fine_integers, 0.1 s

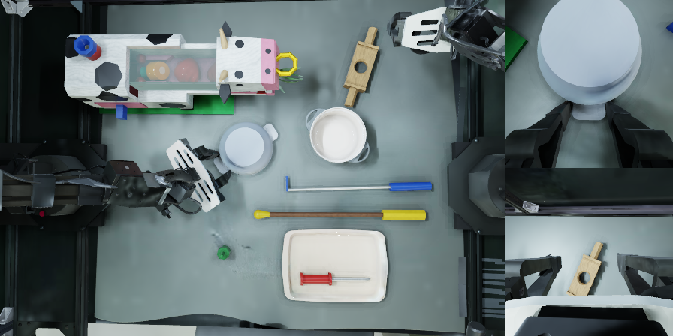R 286 -238 176, 50 26 -82, 11 -97 -23, 62. L 45 118 15, 23 -35 -91, -83 -56 0, 41. Camera 9 3 859, 3 5 -100, 0 -100 -5
28614,-23768,17554,-27768,-670,-7750,6180,4504,11789,1453,25499,-13543,5574,4067

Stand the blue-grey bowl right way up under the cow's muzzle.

28624,-23783,17556,-27763,-667,-7769,6180,4357,11270,5327,25362,-13413,5634,0
